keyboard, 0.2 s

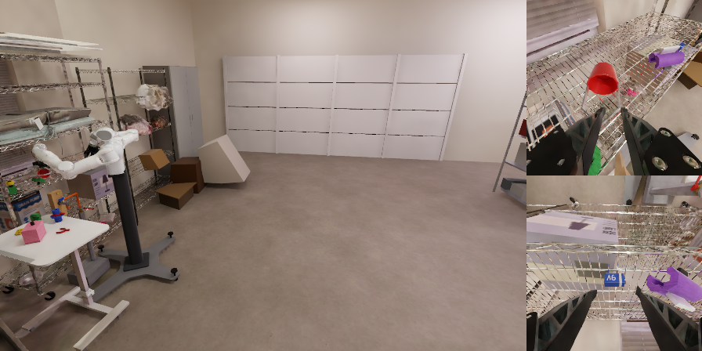R -1716 786 2571, -52 85 5, -15 -3 -99, 65. L -1800 754 2153, -41 73 54, 81 2 59, 29. Camera 1026, 0 35 94, 100 0 0

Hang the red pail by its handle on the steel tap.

L> d1 f3 w5 k1 l1 x1
